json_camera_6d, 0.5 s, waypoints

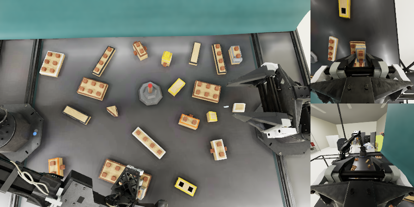R 169 -11 411, -99 -2 -13, -3 -93 36, 61. L -66 258 601, 18 19 97, -32 94 -12, 31. Camera 704, 1 -29 -96
{"right": {"position": [0.169, -0.011, 0.411], "rotation": [0.125, -0.359, -0.925, -0.027, -0.933, 0.358], "gripper": 0.061}, "left": {"position": [-0.066, 0.258, 0.601], "rotation": [0.931, 0.283, -0.230, -0.316, 0.941, -0.122], "gripper": 0.031}}

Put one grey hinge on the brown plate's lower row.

{"right": {"position": [0.169, -0.011, 0.411], "rotation": [0.125, -0.359, -0.925, -0.027, -0.933, 0.358], "gripper": 0.061}, "left": {"position": [-0.065, 0.251, 0.606], "rotation": [0.938, 0.266, -0.224, -0.296, 0.948, -0.118], "gripper": 0.000}}
